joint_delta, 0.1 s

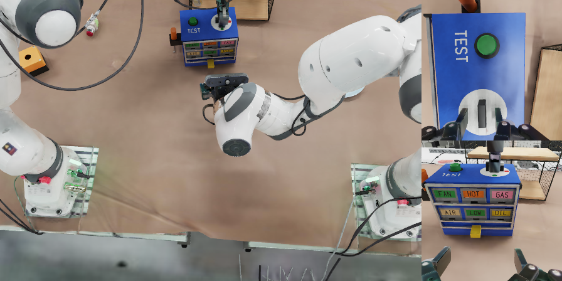R joints 68 25 9 -124 -94 124 144, 305 14 107, 86 10 -51, 13 -99 1, 82. L joints -35 32 -13 -90 7 121 -147, 485 27 173, 0 0 -100, 99 14 0, 35. Camera -250 19 1061, 34 2 -94, 6 -100 0

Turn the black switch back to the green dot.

R500500500500500500500501 L500498500499500498499497
